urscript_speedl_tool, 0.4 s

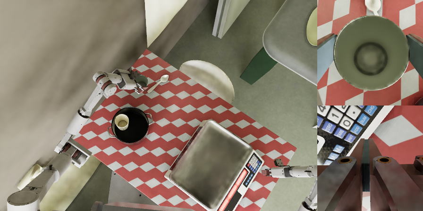R 482 1334 83, -24 97 5, 97 23 6, 0. L -76 1284 504, 47 84 27, 50 0 -87, 67. Camera 1406, 0 96 29, 100 0 0

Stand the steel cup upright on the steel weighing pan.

speedl(in_tool([0.000, 0.000, 0.000, 0.00, 0.00, 0.00]), a=5) # right
rq_move(255) # right
speedl(in_tool([0.077, 0.216, -0.023, -0.26, 0.00, 0.37]), a=5) # left
rq_move(168) # left
